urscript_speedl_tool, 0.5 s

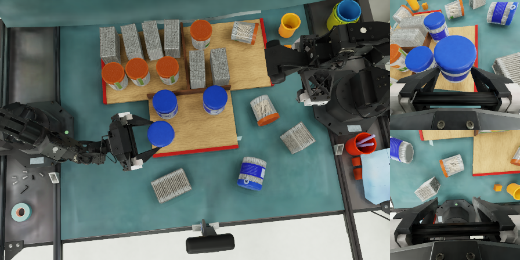R 244 701 268, -7 100 0, -8 0 100, 67. L -124 830 165, 81 50 29, 23 18 -96, 62. Camera 930, -1 98 21, 100 1 0

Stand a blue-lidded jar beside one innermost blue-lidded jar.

speedl(in_tool([0.000, 0.000, 0.000, 0.00, 0.00, 0.00]), a=5) # right
rq_move(0) # right
speedl(in_tool([-0.063, 0.007, 0.053, -0.09, -0.09, -0.29]), a=5) # left
rq_move(109) # left
